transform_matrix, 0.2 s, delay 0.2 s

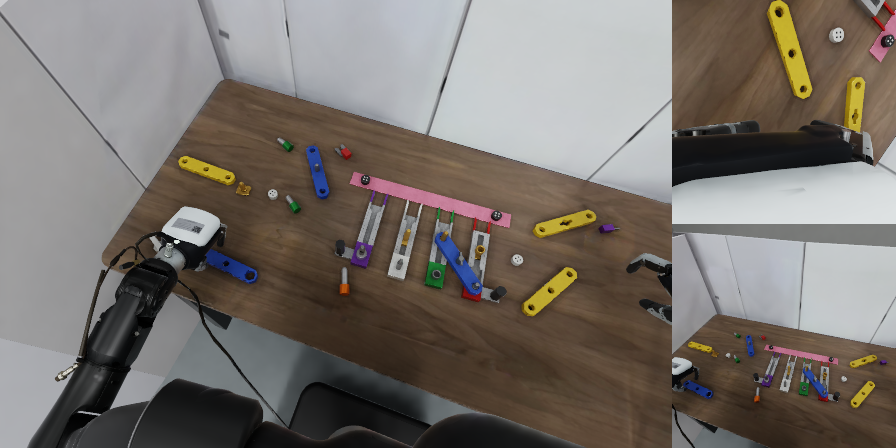R 419 -349 136, 15 32 -94, 79 53 31, 47, tips -49 124 171, -44 188 168, -39 122 101, -55 121 97, -76 122 92. L 271 441 37, -6 0 -100, 99 -14 -6, 43, tips 30 126 178, 28 186 176, 27 120 107, 46 120 106, 67 124 106. Camera 56 99 807, 42 13 -90, 31 -95 0
right matrix: -0.595 0.789 0.153 0.419 0.786 0.531 0.318 -0.349 0.169 0.309 -0.936 0.136; gripper: 0.047; thumb: -0.049 0.124 0.171; index: -0.044 0.188 0.168; middle: -0.039 0.122 0.101; ring: -0.055 0.121 0.097; little: -0.076 0.122 0.092
left matrix: 0.137 0.989 -0.058 0.271 0.991 -0.137 0.003 0.441 -0.005 -0.057 -0.998 0.037; gripper: 0.043; thumb: 0.030 0.126 0.178; index: 0.028 0.186 0.176; middle: 0.027 0.120 0.107; ring: 0.046 0.120 0.106; little: 0.067 0.124 0.106

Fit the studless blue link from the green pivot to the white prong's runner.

right matrix: -0.595 0.789 0.153 0.419 0.786 0.531 0.318 -0.349 0.169 0.310 -0.936 0.136; gripper: 0.045; thumb: -0.048 0.124 0.171; index: -0.045 0.188 0.168
left matrix: 0.136 0.989 -0.060 0.271 0.991 -0.137 -0.001 0.440 -0.010 -0.059 -0.998 0.021; thumb: 0.030 0.127 0.178; index: 0.028 0.185 0.175
